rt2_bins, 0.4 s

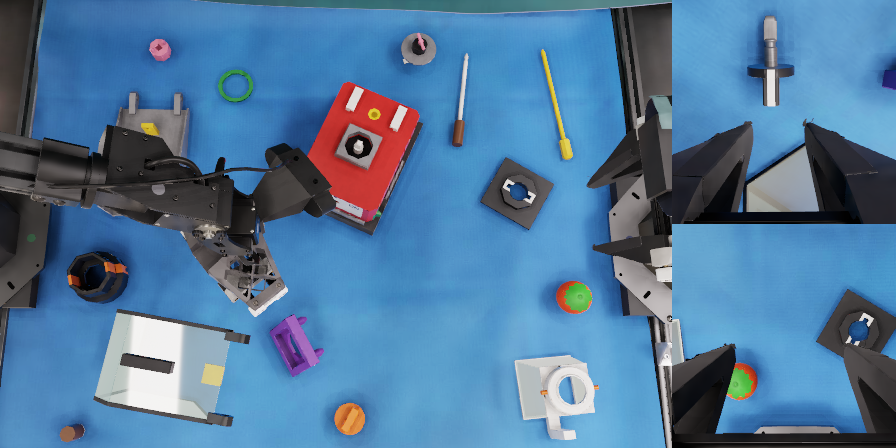R -10 -266 225, 0 49 -87, 100 0 0, 59. L -45 117 84, -8 7 -99, -77 -64 2, 27. Camera -153 3 790, 22 -1 -97, 1 -100 1

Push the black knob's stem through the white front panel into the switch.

0 128 128 128 128 128 128 32 128 128 128 128 128 128 149
